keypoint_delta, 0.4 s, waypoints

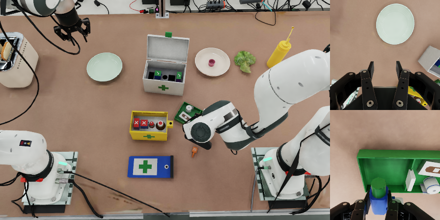R 211 1004 437, 26 83 49, -87 -1 49, 32. L -366 741 689, 0 100 0, 94 0 35, 49. Camera 1070, 0 90 44, 100 0 0

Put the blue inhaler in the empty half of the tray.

R495528499471502509526503479 L500500500504500501496500498
